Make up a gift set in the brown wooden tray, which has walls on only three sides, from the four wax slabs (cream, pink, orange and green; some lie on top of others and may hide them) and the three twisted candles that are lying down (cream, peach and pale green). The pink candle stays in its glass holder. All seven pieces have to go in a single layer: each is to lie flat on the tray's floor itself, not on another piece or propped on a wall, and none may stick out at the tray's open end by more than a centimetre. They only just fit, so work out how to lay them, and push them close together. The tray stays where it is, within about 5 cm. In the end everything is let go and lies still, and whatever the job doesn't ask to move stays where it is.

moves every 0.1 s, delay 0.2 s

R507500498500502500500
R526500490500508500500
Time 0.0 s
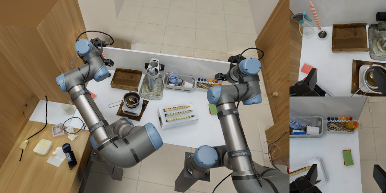C555 R617715427508588547598500482088 L438713456508587549598501482087

R552500478500517500500
R573500464500524500500
R582500452500528500500
R581500443500529500500
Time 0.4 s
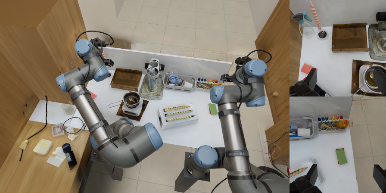C555 R628715422514588545595500470088 L438713456508587549598501482087

R571500440500527500500
R556499446500523500500
R535499463500515500500
R515499483500507500500
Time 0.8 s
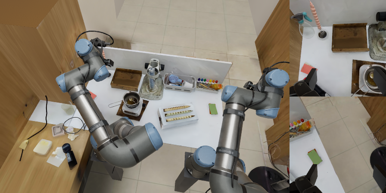C555 R656715402529588538579500439088 L438713456508587549598501482087

R503500496
hold
hold
hold
